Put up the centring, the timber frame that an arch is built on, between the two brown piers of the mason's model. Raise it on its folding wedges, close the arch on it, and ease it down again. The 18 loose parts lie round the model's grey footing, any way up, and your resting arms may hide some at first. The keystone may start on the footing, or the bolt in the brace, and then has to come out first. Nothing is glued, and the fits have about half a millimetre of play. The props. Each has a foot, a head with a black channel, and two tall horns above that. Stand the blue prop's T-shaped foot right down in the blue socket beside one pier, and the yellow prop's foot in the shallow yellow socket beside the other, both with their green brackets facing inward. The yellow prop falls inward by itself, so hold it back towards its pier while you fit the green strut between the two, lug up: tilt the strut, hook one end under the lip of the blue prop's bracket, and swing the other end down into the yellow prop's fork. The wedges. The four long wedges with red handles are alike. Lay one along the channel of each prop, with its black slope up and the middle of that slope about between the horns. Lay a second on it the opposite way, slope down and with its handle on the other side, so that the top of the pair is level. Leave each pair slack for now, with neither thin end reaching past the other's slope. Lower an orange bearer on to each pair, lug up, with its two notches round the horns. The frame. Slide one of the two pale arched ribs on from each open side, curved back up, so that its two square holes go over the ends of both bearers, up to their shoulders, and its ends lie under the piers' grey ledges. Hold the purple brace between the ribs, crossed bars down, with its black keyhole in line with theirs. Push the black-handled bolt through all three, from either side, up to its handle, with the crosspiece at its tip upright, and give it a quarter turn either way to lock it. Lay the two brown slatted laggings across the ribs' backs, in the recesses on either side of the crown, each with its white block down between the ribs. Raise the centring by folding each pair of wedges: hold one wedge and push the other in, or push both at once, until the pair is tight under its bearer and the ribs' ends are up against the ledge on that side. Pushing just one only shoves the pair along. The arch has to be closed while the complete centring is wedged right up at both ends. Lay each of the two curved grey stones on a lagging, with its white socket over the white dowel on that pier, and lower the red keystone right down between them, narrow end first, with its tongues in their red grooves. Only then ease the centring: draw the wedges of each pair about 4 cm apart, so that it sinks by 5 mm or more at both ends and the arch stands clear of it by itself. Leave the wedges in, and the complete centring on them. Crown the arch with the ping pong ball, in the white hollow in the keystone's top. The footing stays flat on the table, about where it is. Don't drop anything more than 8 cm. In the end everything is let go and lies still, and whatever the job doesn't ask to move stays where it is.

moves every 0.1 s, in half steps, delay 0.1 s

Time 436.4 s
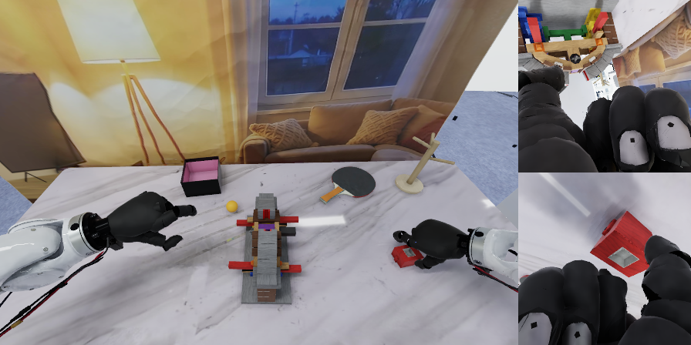C544 R604642318500600500519500402052e620534237 L460605316573568509548440564047e380548234

R500522500
R502518499
R500516500
R500516500
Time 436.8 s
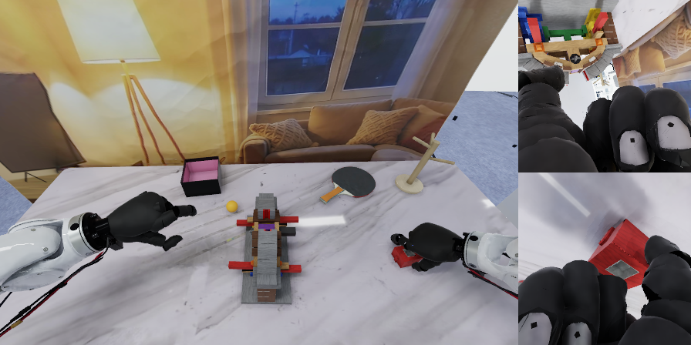C544 R604647318500600500519500402052e618536240 L460605316573568509548440564047e380548234

R500510500
R500508500
R498510501
R498508501
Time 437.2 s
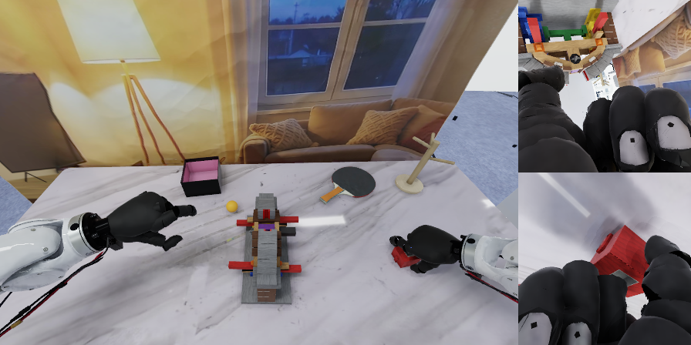C544 R604649317500600500519500402052e617537241 L460605316573568509548440564047e380548234

R498504501500502500490
R500500503501502502490
hold
hold
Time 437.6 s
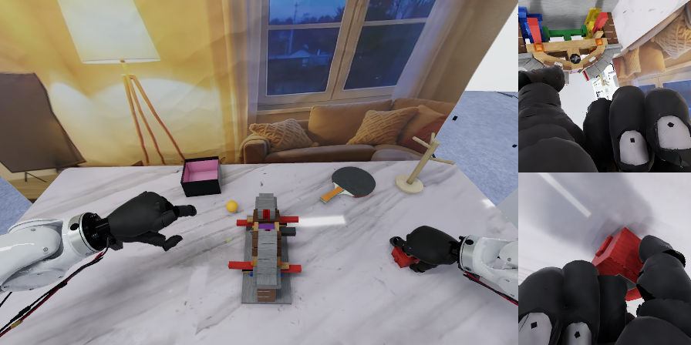C544 R604650318500600500518500402045e617538242 L460605316573568509548440564047e380548234

hold
hold
R498498501500500500492
R500498500500500500492
hold
